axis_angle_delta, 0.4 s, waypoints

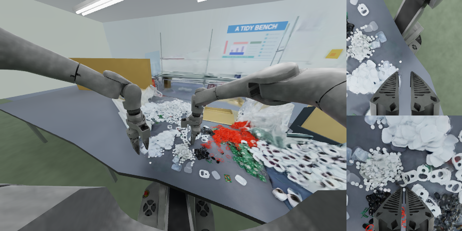R 311 -117 15, 0 0 -100, 100 -3 0, 9. L 154 201 111, 0 0 -100, -68 73 0, 42. Base. Camera -239 28 561, 87 0 -50, 1 -100 1

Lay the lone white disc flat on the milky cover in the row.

right position: -0.1 0.1 -0.1; rotation: 0.10 -0.03 0.99 0.2; gripper: 0.8
left position: 0.0 0.0 0.0; gripper: 4.3
base: 0.0 0.0 0.0
